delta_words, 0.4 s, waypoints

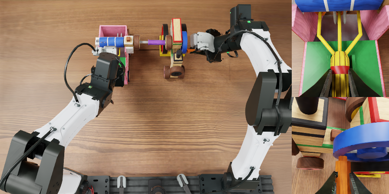R 164 777 435, -72 68 17, -2 -26 96, 15. L -126 788 373, 0 70 71, 100 0 -1, 19. Camera 905, -1 95 32, 100 1 0

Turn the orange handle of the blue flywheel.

R left 1 down 14 away 7 tipright 1 close 15 L right 0 close 19
